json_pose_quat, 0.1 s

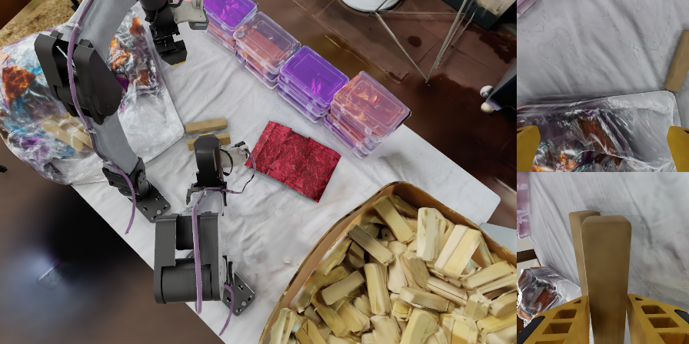R 222 118 43, 43 65 -62, -36 -51 -78, 24. L 318 318 201, 4 -1 -100, -46 -89 -1, 93. Camera 98 -202 893, 19 19 -96, 71 -71 0
{"right": {"position": [0.222, 0.118, 0.043], "rotation": [0.417, -0.860, 0.268, -0.122], "gripper": 0.024}, "left": {"position": [0.318, 0.318, 0.201], "rotation": [0.001, 0.972, -0.235, 0.023], "gripper": 0.093}}

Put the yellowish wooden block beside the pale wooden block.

{"right": {"position": [0.227, 0.123, 0.054], "rotation": [0.434, -0.850, 0.269, -0.130], "gripper": 0.013}}
